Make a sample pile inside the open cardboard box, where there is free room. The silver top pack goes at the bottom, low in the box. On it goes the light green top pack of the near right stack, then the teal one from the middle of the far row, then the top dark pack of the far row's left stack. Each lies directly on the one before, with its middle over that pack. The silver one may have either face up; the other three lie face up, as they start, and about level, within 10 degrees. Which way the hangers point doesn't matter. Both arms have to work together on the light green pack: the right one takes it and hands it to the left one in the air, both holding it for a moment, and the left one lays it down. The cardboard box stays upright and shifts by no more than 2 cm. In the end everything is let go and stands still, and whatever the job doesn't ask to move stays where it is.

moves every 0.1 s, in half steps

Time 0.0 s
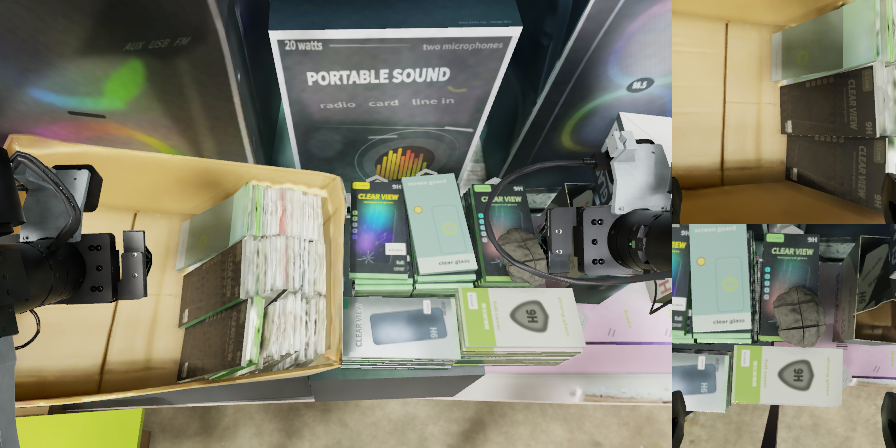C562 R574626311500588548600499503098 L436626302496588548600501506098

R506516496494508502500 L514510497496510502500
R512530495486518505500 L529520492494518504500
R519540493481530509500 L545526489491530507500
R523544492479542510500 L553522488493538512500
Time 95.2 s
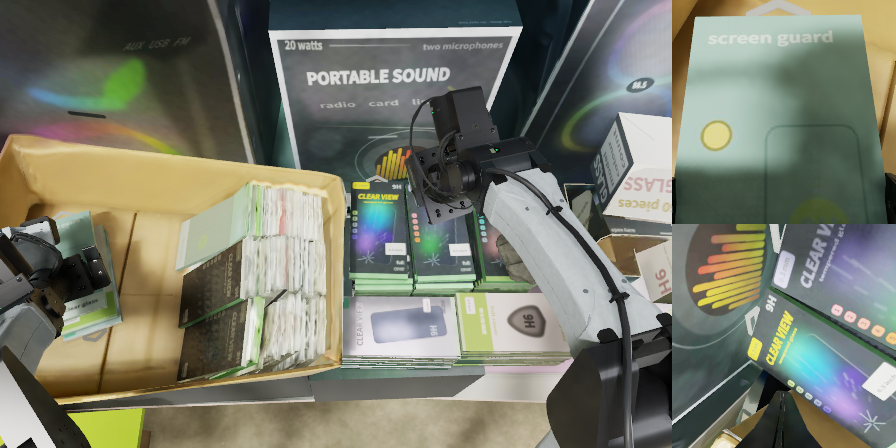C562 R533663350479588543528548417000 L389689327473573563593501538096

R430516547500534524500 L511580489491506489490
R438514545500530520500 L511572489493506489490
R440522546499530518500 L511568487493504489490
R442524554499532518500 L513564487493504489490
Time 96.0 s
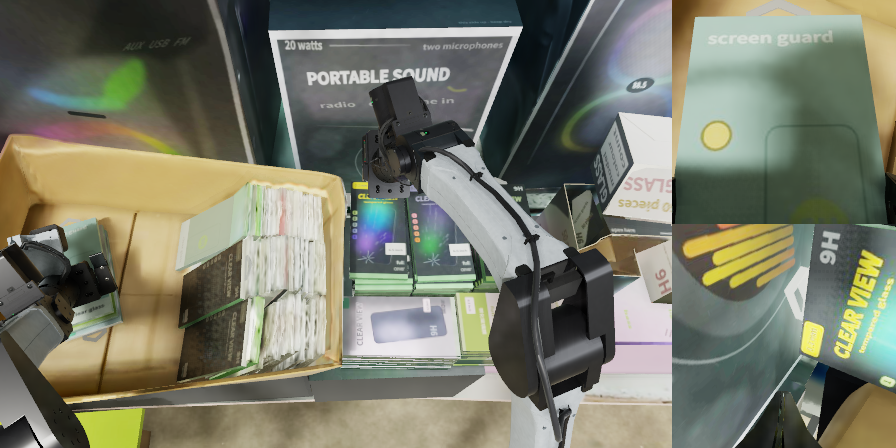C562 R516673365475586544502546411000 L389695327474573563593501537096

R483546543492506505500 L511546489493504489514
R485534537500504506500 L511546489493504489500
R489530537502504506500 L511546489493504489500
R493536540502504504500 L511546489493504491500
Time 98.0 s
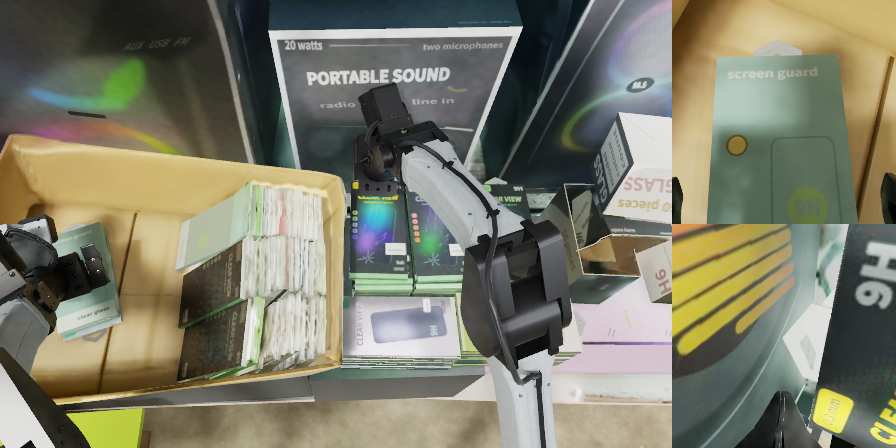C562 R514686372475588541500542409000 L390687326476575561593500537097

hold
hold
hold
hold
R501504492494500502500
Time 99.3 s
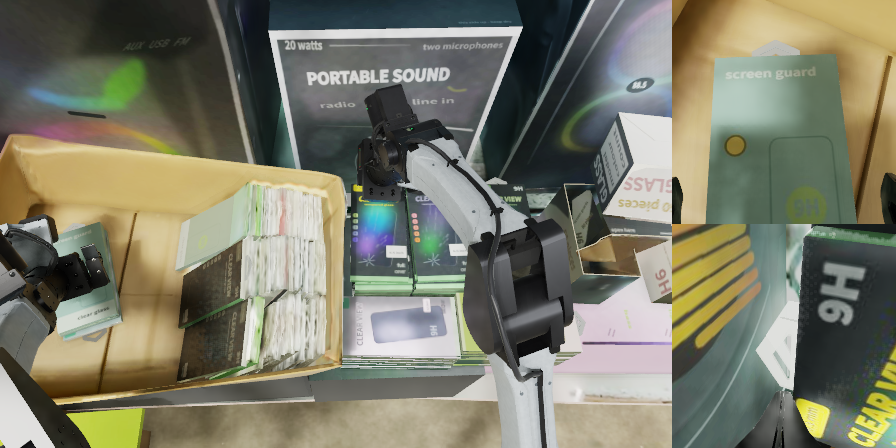C562 R515688369472590534499535406000 L390687326477575562593500536097

R488500493498498500500
R490500495
R490500493
R490500495
R488500495
R488500495
R490500495
R490500495
R490502495
R488502495
R488502495
R488502493
R490502495
R490502493
R490502493
R490502493
R490502493
R490502493
R490502493
R490502493
R488502493
R488502493
R490502493
R490502493
R490502493
R490502493
R490506479
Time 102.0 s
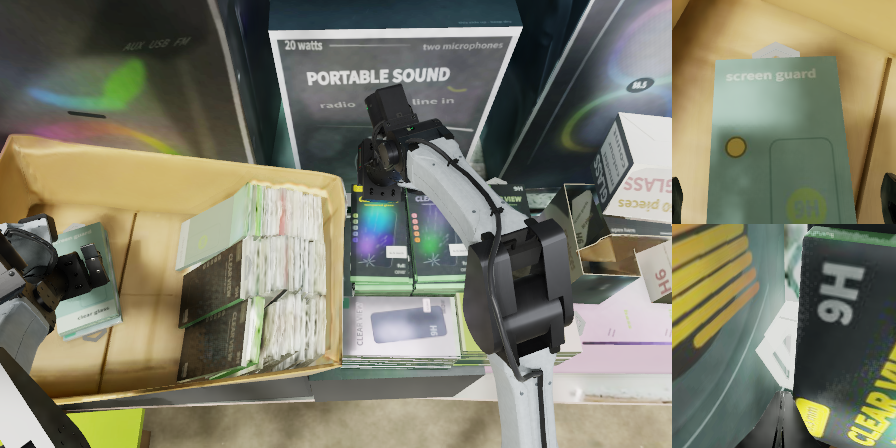C562 R515688369472590533499534406000 L390687327477575562593500536097

R491512463494496500500
R495518431490498493500
R497518404489500489500
R493516387489492491500
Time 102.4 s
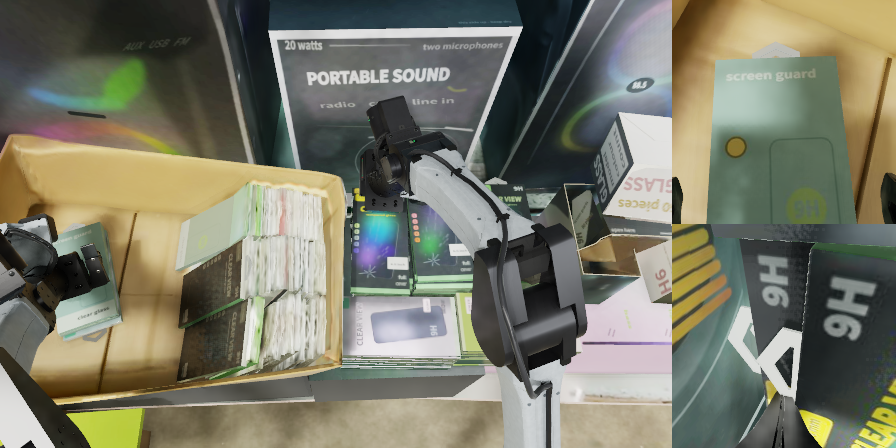C562 R516689362473590533499534406000 L390687327477575562593500536097

R487516383488484493500
R489516411490484493500
R487516409488478495500
R485514401488472497500
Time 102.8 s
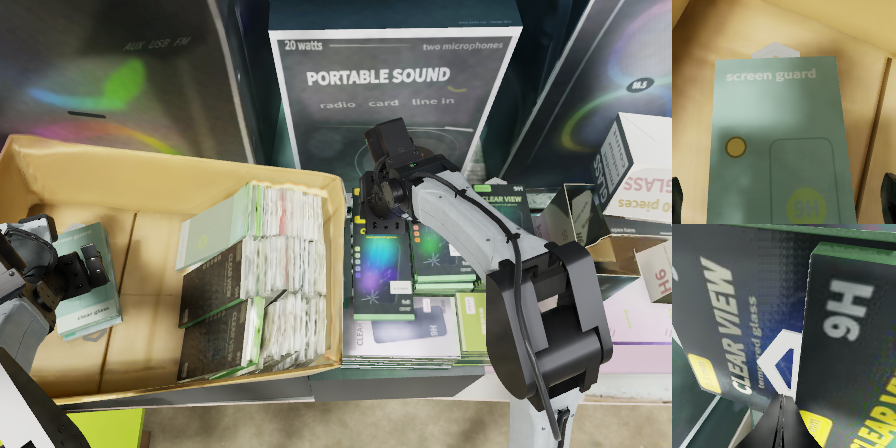C562 R516689352473591531503533406000 L390687327477575562593500536097

R485514405488474497500
R483514400488468497500
R484516394486464497500
R485516405486466497500
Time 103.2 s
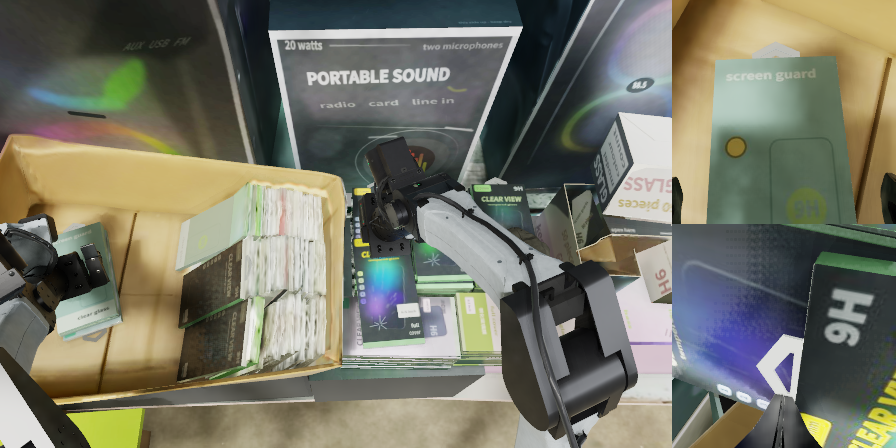C562 R516689342471592526512530405000 L390687327477575562593500536097

R484516398486462497500
R486516389484460497500
R488516395484464497500
R490516423488472497500
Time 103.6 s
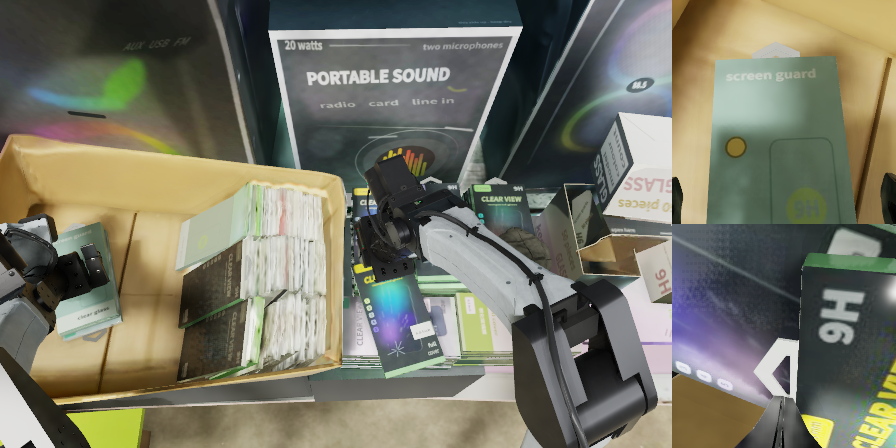C562 R515689330469593517527526407000 L390687327477575562593500536097

R492516449490482497500
R488504477494486498500
R484496495496488500500
R481490511498490500500
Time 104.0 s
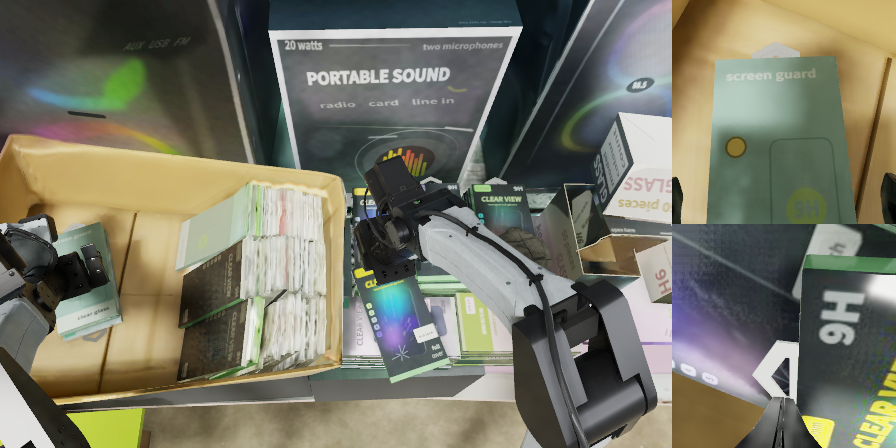C562 R515689329469594514530523407000 L390687327477575562593500536097

R479488516502492502500
R484472525504494502500
R490456531504494502500
R488462525506494502500
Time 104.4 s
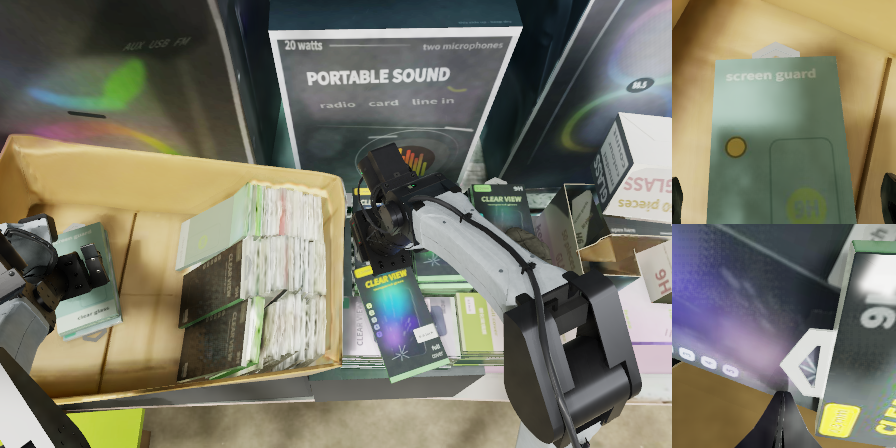C562 R513686332470595512530521407000 L390687327477575562593500536097

R491478513508494501500
R496492502506496500500
R496494500
R496494500
R496492498
R496494498
R496494498
R496492498
R496494498
R496494498
R496494498
R496494498
R496494498
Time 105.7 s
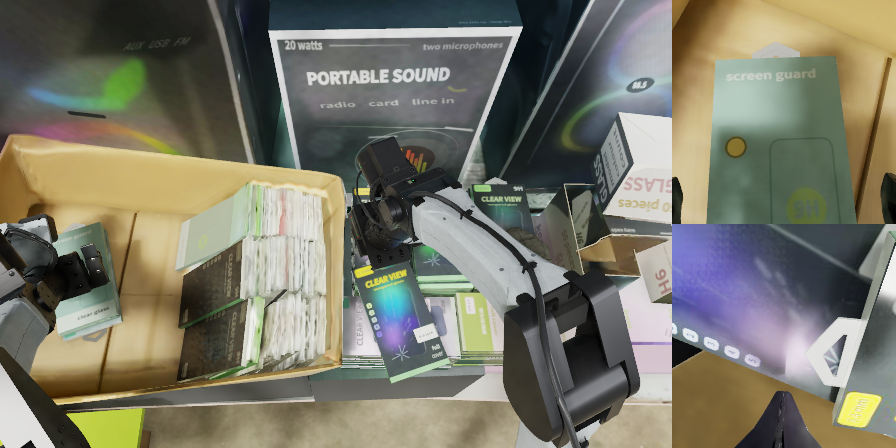C562 R513685333469594513531523408000 L390687327477575562593500536097

R496494496
R498494496
R498492498
R498490498
